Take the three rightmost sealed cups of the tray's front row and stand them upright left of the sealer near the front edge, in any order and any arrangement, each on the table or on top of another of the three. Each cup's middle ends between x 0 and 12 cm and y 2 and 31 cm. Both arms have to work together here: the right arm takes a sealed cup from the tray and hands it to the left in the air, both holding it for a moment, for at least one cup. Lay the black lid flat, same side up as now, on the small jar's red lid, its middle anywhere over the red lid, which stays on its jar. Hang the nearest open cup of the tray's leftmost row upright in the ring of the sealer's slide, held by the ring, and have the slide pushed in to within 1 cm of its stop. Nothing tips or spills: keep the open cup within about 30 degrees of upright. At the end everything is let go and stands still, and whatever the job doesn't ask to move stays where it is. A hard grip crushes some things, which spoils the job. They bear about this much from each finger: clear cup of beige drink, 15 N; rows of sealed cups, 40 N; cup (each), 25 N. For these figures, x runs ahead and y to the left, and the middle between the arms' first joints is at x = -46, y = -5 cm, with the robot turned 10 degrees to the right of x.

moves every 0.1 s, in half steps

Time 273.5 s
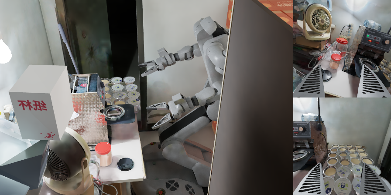C534 R486755704406532488487501599118e653718707 L506757578407536488477471593119e665718613

R494506497502496498488 L497510496498502498500
R489512493503492494488 L493518491499504494500
R478522483505484491494 L482540484495508487500e478554431
R466530478508478487500 L473552477494510483500e461572407
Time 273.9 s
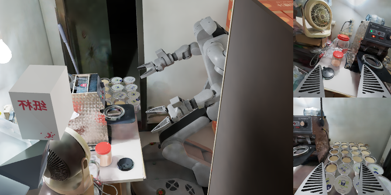C534 R484760702410539482480498598105e646728711 L505764574410542490478474594119e661725605

R459534473508474485500 L461570469489514476500
R453534470508472483500 L456580464489516473500
R448542467512468481500 L449590456487518470500
R440546466515464480500 L444596449486520468500
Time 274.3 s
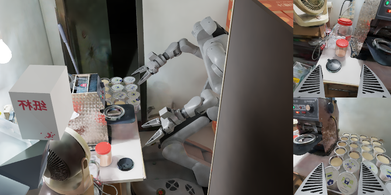C534 R476771696422553468460497592105e620747726 L498783566420560496484486598119e645741584

R432554466517458476500 L444596447486520468500
R425558467517454474500 L444592447486520470500e381510365
R424562465517458476500 L445584457489516476500e401494389
R421564470517464480500 L449578459490512481500
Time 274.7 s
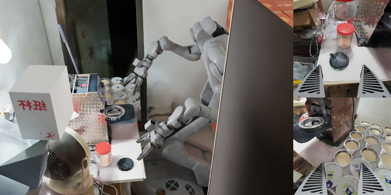C534 R465787686446570453434499575105e584751745 L489802558433574500494495600119e624745562

R431558471512476487500e374466543 L447570473493506489500
R435548474509488495500e413478518 L444562479495504493500
R452532482504496500500 L455542487
R465514488 L467522488
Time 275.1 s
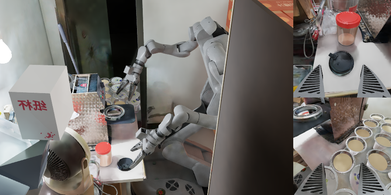C534 R456796681454575452428500569105e568748749 L481813555437578500497498600119e614745556

R485508492 L482510496e491494489
R492502497 L492502497e499492490
R494498501
R496498502
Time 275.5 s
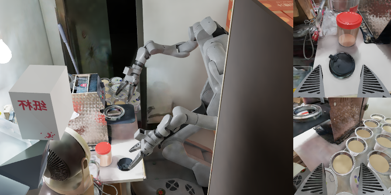C534 R455797680454575452428500569105e567748748 L478814555437577499497498600119e612745555

R496498502
R496500502
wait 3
R495508495500496500500 L496508500
R489516489500494500500 L492514499
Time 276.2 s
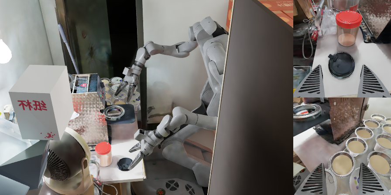C534 R454799679454574452427499568105e566748748 L478816555437578500497498600119e612745555

R484524484 L482522496
R480528479500496500500 L475526493
R480524481 L477522493
R481518488 L480514496
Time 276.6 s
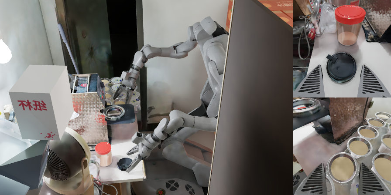C534 R451804676456575451425499566105e564749747 L475821555437578500497498600119e609745554

R491510493 L488506497
R496502498 L494500497e499494492
R498500500500500500489 L498498498e501492492
R500500500500500500489
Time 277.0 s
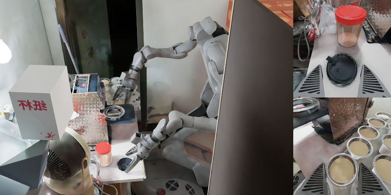C534 R450805675455574450425499566099e563749746 L473821554437577499497498600119e608745553

R500500500500500500494
hold
hold
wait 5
R500500500500500500505 L498500500500500500460
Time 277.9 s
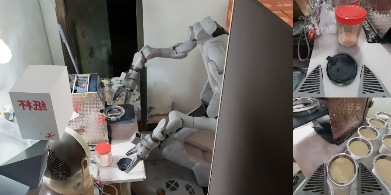C534 R450805675455574450425499566097e563749746 L474821554437577499497498600110e608744553

R500500500500500500505 L498500500500500500460
L498498500500500502478
L500500498500500500491
L500500498500500500491
